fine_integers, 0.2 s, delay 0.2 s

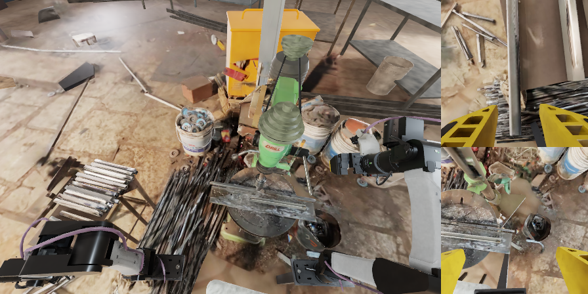R 270 -353 365, 47 -1 -88, 1 -100 1, 94. L 3 636 74, 19 40 -90, 92 -38 3, 42. Camera -67 71 870, 62 1 -78, 3 -100 1
26959,-35343,36511,30393,272,7545,9440,290,63580,7394,-23642,-15934,-5772,4197

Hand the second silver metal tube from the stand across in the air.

26958,-35342,36513,30393,273,7546,9440,82,64072,2876,-23351,-15615,-6007,4183
